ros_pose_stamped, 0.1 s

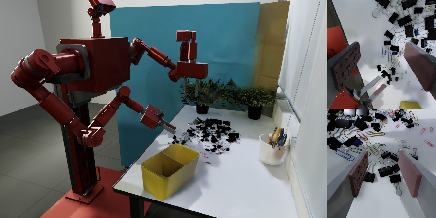R 370 39 63, 82 21 -54, 25 -97 1, 37. L 415 220 210, 0 -1 -100, 98 -21 0, 54. Camera 667 -928 544, -32 88 -34, 94 34 0
right_pose: {position: {x: 0.3699, y: 0.0385, z: 0.0632}, orientation: {x: -0.870, y: -0.113, z: -0.477, w: 0.058}}
right_gripper: {position: 0.0374}
left_pose: {position: {x: 0.4147, y: 0.2200, z: 0.2099}, orientation: {x: 0.779, y: 0.628, z: -0.001, w: 0.003}}
left_gripper: {position: 0.0542}

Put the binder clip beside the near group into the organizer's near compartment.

right_pose: {position: {x: 0.3646, y: 0.0609, z: 0.0516}, orientation: {x: -0.862, y: -0.091, z: -0.497, w: 0.052}}
left_pose: {position: {x: 0.4147, y: 0.2200, z: 0.2098}, orientation: {x: 0.779, y: 0.627, z: -0.001, w: 0.002}}
left_gripper: {position: 0.0532}
